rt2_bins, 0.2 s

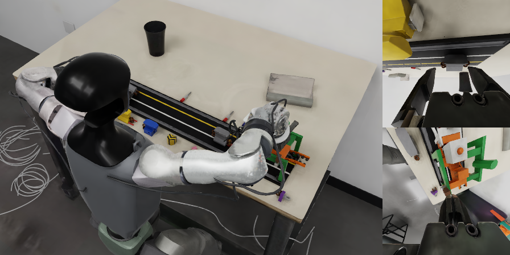R 301 -287 149, 34 -7 -94, 91 -21 35, 0. L 323 280 45, 70 -6 -72, 8 100 -1, 63. Camera -354 -464 923, 56 39 -73, 57 -82 0

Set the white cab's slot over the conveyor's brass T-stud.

0 128 128 128 128 128 128 255 128 128 128 128 128 128 69
